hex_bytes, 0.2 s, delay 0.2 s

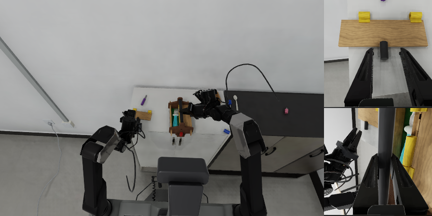R 106 808 524, -79 54 29, 57 82 2, 17. L -146 884 520, 14 52 84, 99 -1 -15, 34. Camera 927, 0 83 56, 100 0 0

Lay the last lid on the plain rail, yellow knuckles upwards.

800800800800800800FFF7F08028588028177F8AD0
